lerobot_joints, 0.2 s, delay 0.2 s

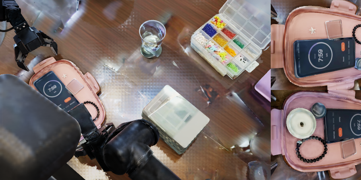R joints -32 -28 76 -122 -64 69 -31, 213 58 11, 15 45 -88, 95 -32 0, 100. L joints -20 72 -53 -88 4 -17 -63, 311 353 12, -15 -44 -88, -95 32 0, 98. Camera 93 -199 1027, 30 22 -93, 60 -80 0
{"right_j1.pos": -32.2, "right_j2.pos": -27.7, "right_j3.pos": 76.1, "right_j4.pos": -122.1, "right_j5.pos": -63.8, "right_j6.pos": 69.1, "right_j7.pos": -30.9, "right_grip.pos": 94, "left_j1.pos": -20.5, "left_j2.pos": 72.4, "left_j3.pos": -52.9, "left_j4.pos": -87.9, "left_j5.pos": 3.5, "left_j6.pos": -17.4, "left_j7.pos": -63.2, "left_grip.pos": 92}

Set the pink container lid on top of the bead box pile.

{"right_j1.pos": -32.3, "right_j2.pos": -27.7, "right_j3.pos": 76.2, "right_j4.pos": -122.0, "right_j5.pos": -64.0, "right_j6.pos": 69.2, "right_j7.pos": -31.0, "right_grip.pos": 52, "left_j1.pos": -20.2, "left_j2.pos": 72.6, "left_j3.pos": -52.7, "left_j4.pos": -88.3, "left_j5.pos": 3.7, "left_j6.pos": -17.3, "left_j7.pos": -62.7, "left_grip.pos": 52}
